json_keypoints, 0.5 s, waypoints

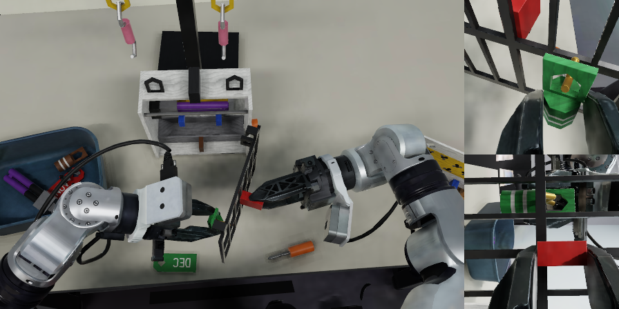R 237 -41 176, -23 97 -1, 0 1 100, 24. L 213 20 159, -3 -86 -51, -100 4 -2, 21. Camera 64 3 709, 41 -2 -91, -6 -100 0
{"right": {"points": [264.5, -157.4, 177.2, 236.6, -40.8, 154.6, 236.6, -40.5, 198.4]}, "left": {"points": [216.4, 123.8, 219.7, 193.0, 21.1, 158.7, 233.5, 19.5, 159.4]}}

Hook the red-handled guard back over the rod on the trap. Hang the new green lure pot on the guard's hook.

{"right": {"points": [264.7, -157.4, 177.2, 236.6, -40.8, 166.6, 236.7, -40.7, 186.6]}, "left": {"points": [214.0, 119.1, 209.2, 199.4, 16.0, 148.7, 219.3, 15.1, 148.8]}}
